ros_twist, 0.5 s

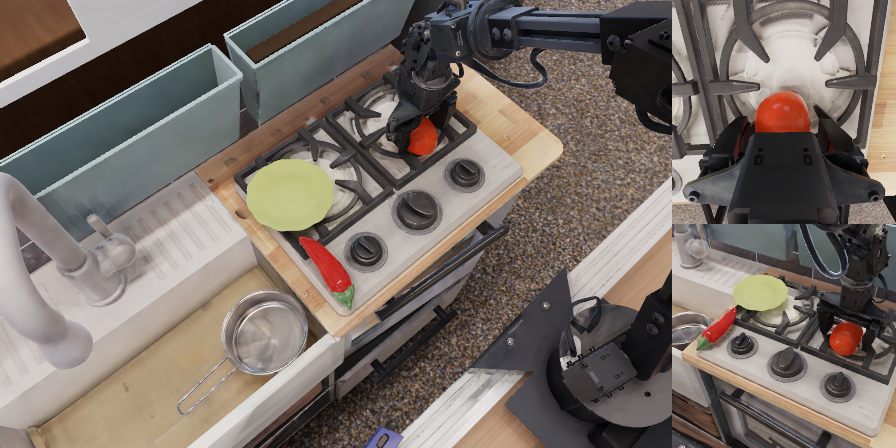R 312 -73 36, 1 0 -100, -6 -100 0, 56. Camera 84 252 550, 34 -29 -89, -65 -76 1

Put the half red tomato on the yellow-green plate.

twist: {linear: {x: 0.001, y: -0.001, z: -0.004}, angular: {x: -0.01, y: 0.00, z: -0.02}}
gripper: {position: 0.032}
